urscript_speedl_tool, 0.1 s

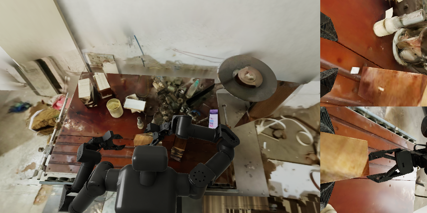R -99 1142 370, -71 70 -9, -11 2 99, 79. L -254 1248 393, 63 73 29, 41 1 -91, 54. Camera 1307, 1 87 49, 100 -1 0

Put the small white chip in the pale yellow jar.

speedl(in_tool([-0.026, -0.009, -0.036, -0.03, -0.03, 0.01]), a=5) # right
rq_move(154) # right
speedl(in_tool([0.011, 0.034, 0.023, -0.12, -0.03, 0.11]), a=5) # left
rq_move(116) # left
